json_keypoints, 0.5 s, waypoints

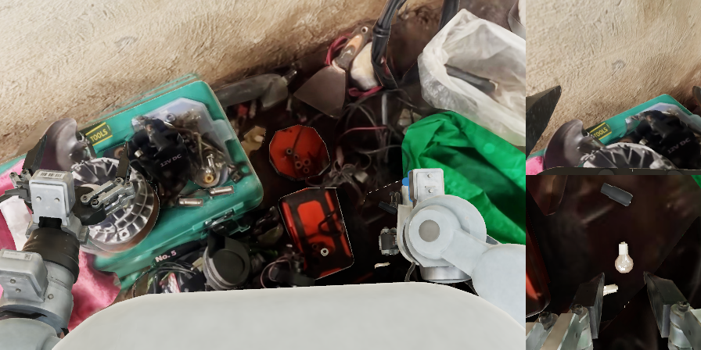R 331 -227 58, 17 0 -98, -3 -100 0, 35. L 416 210 372, 95 -15 -28, -15 -99 2, 101. Camera 73 9 1207, 32 -2 -95, -5 -100 0
{"right": {"points": [310.0, -226.9, 176.4, 331.9, -199.8, 58.4, 330.1, -254.6, 58.2]}, "left": {"points": [302.6, 227.8, 405.3, 407.6, 150.3, 372.8, 425.3, 270.4, 370.3]}}

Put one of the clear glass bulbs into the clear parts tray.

{"right": {"points": [351.5, -211.7, 167.8, 330.9, -199.3, 47.2, 354.2, -247.7, 50.2]}}
